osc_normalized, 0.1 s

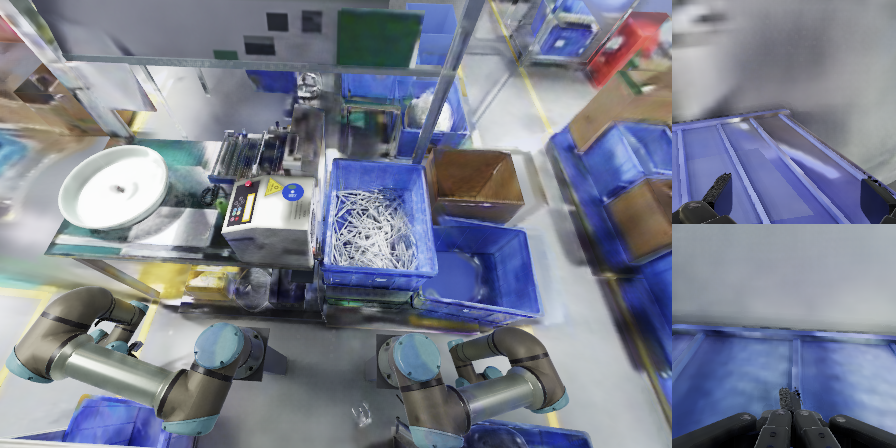R -168 -705 131, -54 5 -84, -4 -100 -3, 0. L -96 771 310, -43 -40 -81, -2 -89 45, 88. Camera -82 -46 1798, 48 2 -88, 5 -100 1

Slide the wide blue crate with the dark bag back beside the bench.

[-0.015, 0.000, 0.001, 0.009, 0.005, 0.001, 1.00, 0.000, 0.000, 0.000, 0.000, 0.000, 0.000, -0.99]
